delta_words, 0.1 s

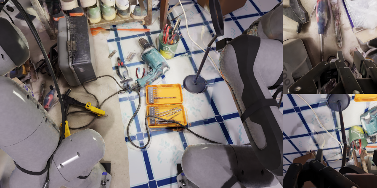R 298 503 447, 0 86 51, -100 0 1, 89. L -582 727 549, 23 97 -2, -97 23 6, 26. Camera 919, -1 87 49, 100 1 0

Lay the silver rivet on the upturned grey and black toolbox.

L left 8 down 20 near 92 tipaway 2 cw 11 tipleft 10 close 6
